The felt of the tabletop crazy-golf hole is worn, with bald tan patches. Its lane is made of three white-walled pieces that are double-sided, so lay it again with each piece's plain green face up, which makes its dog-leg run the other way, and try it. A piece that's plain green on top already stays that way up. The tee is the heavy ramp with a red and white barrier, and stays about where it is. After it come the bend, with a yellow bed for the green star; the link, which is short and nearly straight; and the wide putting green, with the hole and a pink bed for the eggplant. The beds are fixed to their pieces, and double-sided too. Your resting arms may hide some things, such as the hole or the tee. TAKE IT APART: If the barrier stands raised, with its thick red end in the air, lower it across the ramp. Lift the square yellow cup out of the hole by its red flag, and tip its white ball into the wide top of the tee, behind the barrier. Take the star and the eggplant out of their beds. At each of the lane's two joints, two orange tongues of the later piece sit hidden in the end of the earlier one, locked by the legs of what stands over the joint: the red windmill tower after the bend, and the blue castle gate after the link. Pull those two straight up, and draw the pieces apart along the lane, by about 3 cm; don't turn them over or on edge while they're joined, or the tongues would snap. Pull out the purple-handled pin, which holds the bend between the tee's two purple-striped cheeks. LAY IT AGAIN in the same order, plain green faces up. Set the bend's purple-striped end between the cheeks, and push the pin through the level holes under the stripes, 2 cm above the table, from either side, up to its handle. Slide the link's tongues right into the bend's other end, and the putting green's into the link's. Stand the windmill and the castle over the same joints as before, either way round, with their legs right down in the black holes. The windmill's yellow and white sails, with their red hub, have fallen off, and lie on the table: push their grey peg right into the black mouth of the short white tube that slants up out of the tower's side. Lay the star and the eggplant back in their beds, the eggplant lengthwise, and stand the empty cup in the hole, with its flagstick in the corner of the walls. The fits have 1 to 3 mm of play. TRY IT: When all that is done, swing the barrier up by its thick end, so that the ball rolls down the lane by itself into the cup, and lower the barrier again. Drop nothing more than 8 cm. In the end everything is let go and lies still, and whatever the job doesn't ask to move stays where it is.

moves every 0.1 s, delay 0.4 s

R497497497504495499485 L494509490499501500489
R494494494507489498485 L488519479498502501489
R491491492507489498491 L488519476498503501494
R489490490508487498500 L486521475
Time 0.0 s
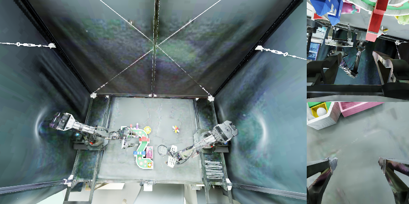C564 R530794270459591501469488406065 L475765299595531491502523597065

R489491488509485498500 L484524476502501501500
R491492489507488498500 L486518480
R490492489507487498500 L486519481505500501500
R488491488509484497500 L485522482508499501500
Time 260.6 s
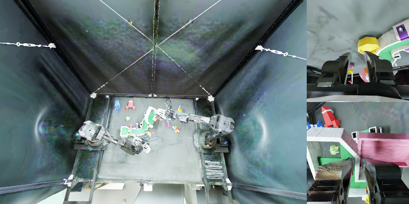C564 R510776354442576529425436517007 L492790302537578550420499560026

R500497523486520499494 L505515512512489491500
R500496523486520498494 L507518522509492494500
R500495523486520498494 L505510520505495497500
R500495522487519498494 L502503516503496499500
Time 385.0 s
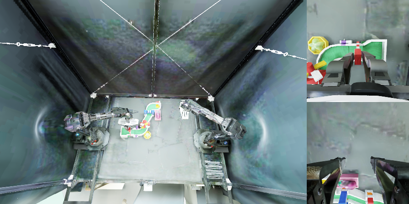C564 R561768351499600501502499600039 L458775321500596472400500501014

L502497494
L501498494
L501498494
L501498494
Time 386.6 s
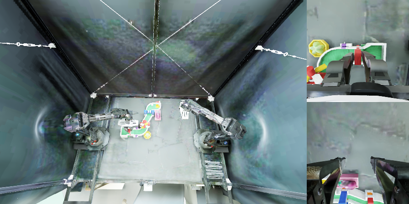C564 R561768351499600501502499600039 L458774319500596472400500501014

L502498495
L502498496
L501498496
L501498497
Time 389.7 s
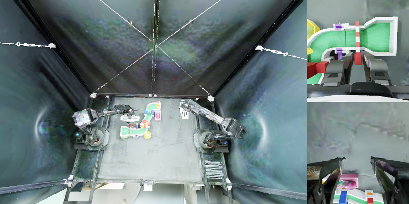C564 R561768351499600501502499600039 L458789333499595469400500502014

L498512508
L499511509
L499511508
L498510508
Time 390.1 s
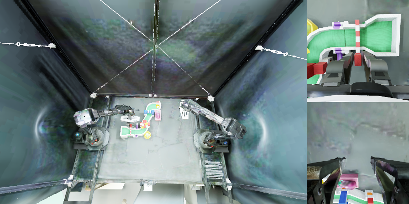C564 R561768351499600501502499600039 L458792333499595469400500502014

L499509508
L499509508
L499509508
L499509508
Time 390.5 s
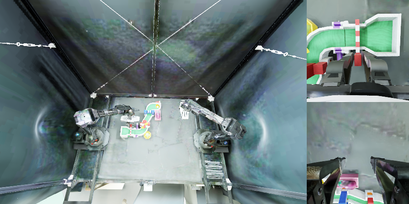C564 R561768351499600501502499600039 L458792333499595469400500502014

L499509508
L499504504501500500516
L501498500500500500516
L500496500500500500510
L499497501
L500498503
L500498503
L500490506
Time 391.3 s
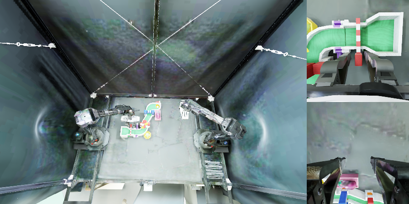C564 R561768351499600501502499600039 L458793333499595469400500502028

L500483510
L500472514
L499465518
L486467522
L475472524502498499500
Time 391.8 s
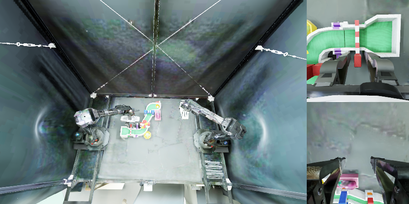C564 R561768351499600501502499600039 L458792333499595468400499503029

L469476523
L467479522
L467483519
L471487516
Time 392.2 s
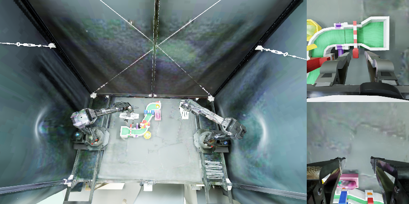C564 R561768351499600501502499600039 L456782336499595468400500504029

L475490514
L482493510
L484495509
L486495508
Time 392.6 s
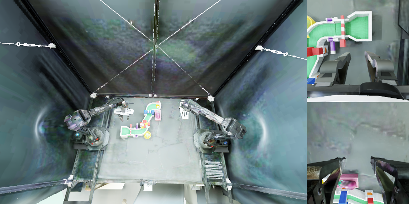C564 R561768351499600501502499600039 L446775342500595469400501503029

L486495508501499501500
L487496508
L487496508
L488497507
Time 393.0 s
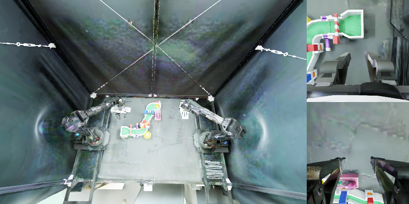C564 R561768351499600501502499600039 L441772345500595469400501503029

L488497507
L490498506
L492499506
L494500505
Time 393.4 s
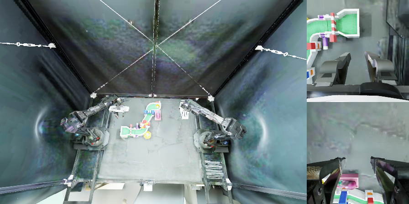C564 R561768351499600501502499600039 L438770346500595469400501503029

L495501504
L496501504
L496500504
L496500504
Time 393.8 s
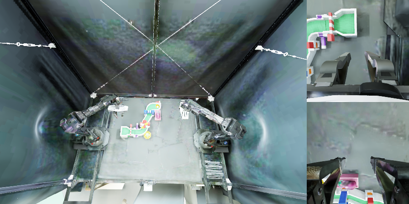C564 R561768351499600501502499600039 L436769347500595469400501503029

L496500504
L495500504
L496500504
L495501504
L495501504
L496501505
L496500504
L496501504
L496501505
L496500504
L495501504
L496501505
L496500504
L496500504
L496500504
L496501505
L496501505
L497500504
L497500503
L497500503
L497500503
L498500503
L498501502
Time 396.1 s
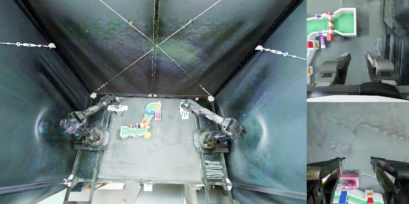C564 R562768351499600501502499600039 L436769347500595469400500502029

hold
hold
hold
hold
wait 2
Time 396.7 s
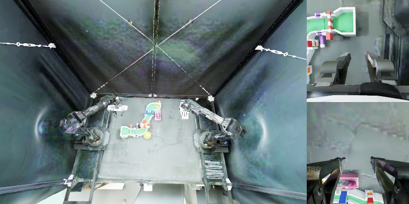C564 R562768351499600501502499600039 L435769347500595470400500502029

hold
hold
hold
hold
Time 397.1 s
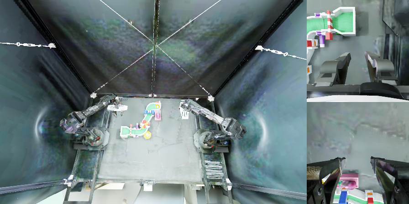C564 R562768351499600501502499600039 L435769348499595470400500502029

done
